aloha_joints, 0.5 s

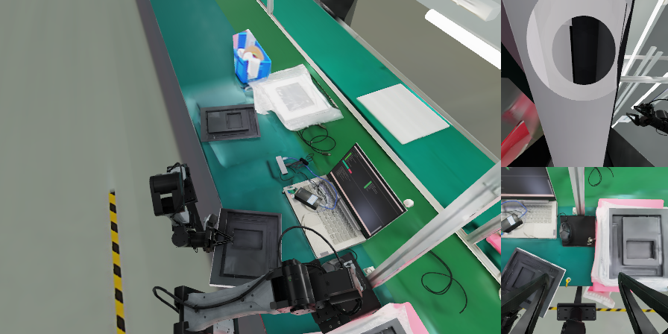R joints -13 78 99 -84 -7 -12, 277 -352 314, 47 2 -88, 2 -100 -1, 98. L joints -100 133 30 83 -79 -111, 110 -17 28, 94 -34 -7, 7 0 100, 23. Camera 48 -444 1075, 20 56 -81, 94 -34 -1
[-1.745, 2.328, 0.528, 1.451, -1.383, -1.942, 0.23, -0.222, 1.356, 1.731, -1.473, -0.114, -0.207, 1.00]

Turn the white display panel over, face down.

[-1.760, 2.366, 0.492, 1.463, -1.435, -1.953, 0.00, -0.222, 1.356, 1.731, -1.473, -0.114, -0.207, 1.00]
